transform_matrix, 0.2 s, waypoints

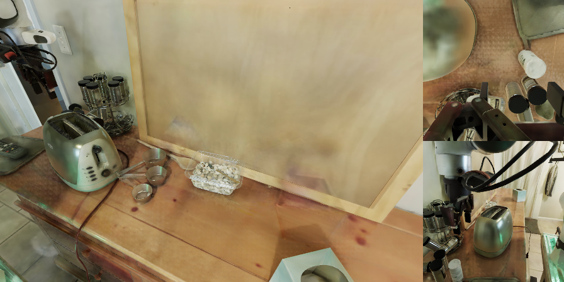R 447 259 218, 1 1 -100, -6 100 1, 70. Camera 95 -571 544, 74 34 -58, 46 -89 6
matrix: -0.998 -0.058 0.008 0.447 -0.058 0.998 0.008 0.259 -0.009 0.008 -1.000 0.218; gripper: 0.070

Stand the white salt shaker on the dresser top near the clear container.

matrix: -1.000 -0.006 0.002 0.463 -0.006 1.000 -0.004 0.288 -0.002 -0.004 -1.000 0.200
